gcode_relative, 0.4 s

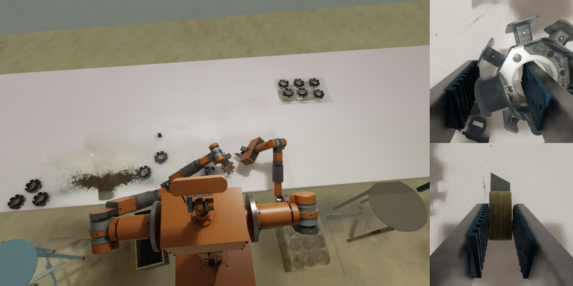R 464 -233 73, 27 42 -87, 84 -55 0, 19. L 404 -123 91, 12 -22 -97, -87 -50 0, 36. Camera -177 -35 1320, 51 -3 -86, -8 -100 -2

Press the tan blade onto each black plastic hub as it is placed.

T1 G91 G1 X0.0 Y0.0 Z0.0 A0.0 B0.0 C0.0 S0.0
T2 G91 G1 X-0.8 Y0.8 Z-22.9 A0.0 B0.0 C0.0 S0.0
